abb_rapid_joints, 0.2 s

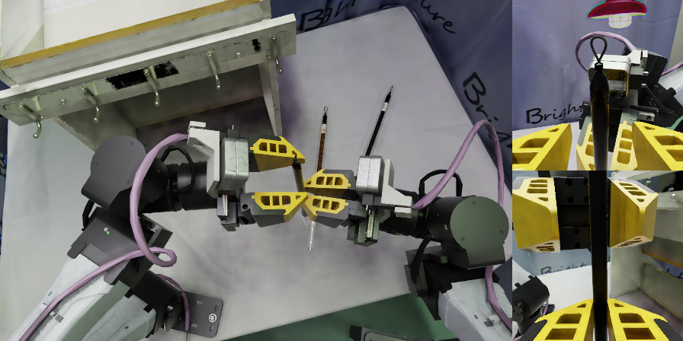R joints 20 67 22 60 -69 15, 193 4 263, 1 99 10, 100 -1 0, 8. L joints -18 46 34 14 57 -4, 192 18 321, 24 -97 3, -97 -24 3, 41. Camera 60 -6 719, 31 17 -93, 20 -97 -11
T_ROB_R: MoveAbsJ [20.4,66.9,22.4,60.2,-68.8,14.6], vmax, fine, tool0;
T_ROB_R: g_MoveTo 8.4;
T_ROB_L: MoveAbsJ [-18.4,45.7,34.5,14.0,57.4,-4.2], vmax, fine, tool0;
T_ROB_L: g_MoveTo 40.8;

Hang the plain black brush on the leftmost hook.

T_ROB_R: g_MoveTo 0.0;
T_ROB_L: MoveAbsJ [-18.2,46.0,35.2,13.8,57.6,-3.5], vmax, fine, tool0;
T_ROB_L: g_MoveTo 39.5;
